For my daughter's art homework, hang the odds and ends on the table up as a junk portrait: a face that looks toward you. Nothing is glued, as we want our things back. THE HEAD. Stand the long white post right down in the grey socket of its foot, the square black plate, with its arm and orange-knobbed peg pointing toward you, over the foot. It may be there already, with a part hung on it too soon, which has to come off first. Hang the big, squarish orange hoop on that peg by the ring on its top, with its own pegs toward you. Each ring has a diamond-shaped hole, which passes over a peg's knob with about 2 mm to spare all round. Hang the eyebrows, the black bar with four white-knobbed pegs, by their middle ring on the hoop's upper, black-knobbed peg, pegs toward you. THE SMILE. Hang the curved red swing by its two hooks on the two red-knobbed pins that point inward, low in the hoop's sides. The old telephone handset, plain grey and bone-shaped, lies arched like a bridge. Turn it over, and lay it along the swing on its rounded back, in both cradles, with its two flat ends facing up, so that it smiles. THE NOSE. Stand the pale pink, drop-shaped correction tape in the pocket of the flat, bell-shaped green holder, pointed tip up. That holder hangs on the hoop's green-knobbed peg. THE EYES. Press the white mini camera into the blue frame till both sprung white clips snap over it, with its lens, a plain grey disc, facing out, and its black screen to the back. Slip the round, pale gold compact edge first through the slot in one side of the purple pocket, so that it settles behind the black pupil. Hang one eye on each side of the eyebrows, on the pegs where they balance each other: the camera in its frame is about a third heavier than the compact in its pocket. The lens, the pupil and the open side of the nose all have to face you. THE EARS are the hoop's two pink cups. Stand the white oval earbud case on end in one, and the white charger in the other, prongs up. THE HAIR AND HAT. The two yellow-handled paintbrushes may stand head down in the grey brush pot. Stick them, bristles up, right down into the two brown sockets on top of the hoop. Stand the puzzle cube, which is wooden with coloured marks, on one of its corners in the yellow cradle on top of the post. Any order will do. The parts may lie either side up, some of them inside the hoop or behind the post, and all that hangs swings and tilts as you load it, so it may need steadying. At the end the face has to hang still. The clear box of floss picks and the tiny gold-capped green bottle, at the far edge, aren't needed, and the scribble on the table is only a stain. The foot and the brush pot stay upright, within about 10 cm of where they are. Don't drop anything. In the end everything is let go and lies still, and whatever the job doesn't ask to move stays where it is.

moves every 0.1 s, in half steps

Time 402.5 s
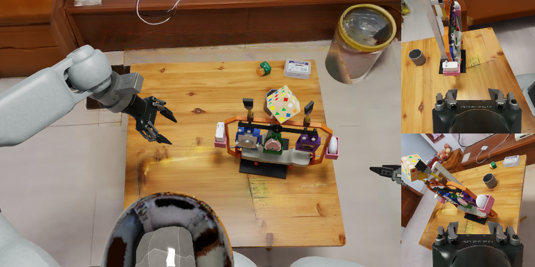C564 R605752349437561547577556531059e623655246 L480759375559581493484503401063e368690323

hold
hold
hold
hold
hold
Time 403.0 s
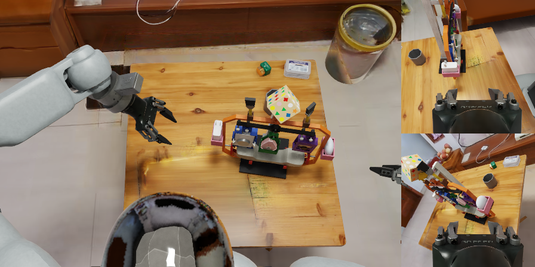C564 R605752349437561547577556531059e623655246 L479759375559581492484503401063e368690323

hold
hold
hold
hold
hold
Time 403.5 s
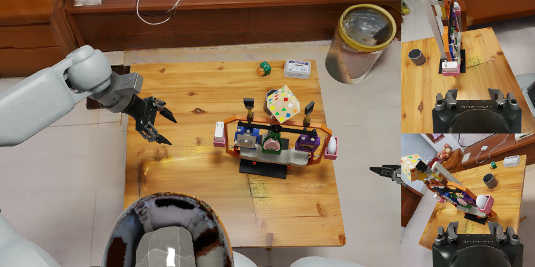C564 R605752349437561547577556531059e623655246 L479759375559581492484503401063e368690323

hold
hold
hold
hold
hold
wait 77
done
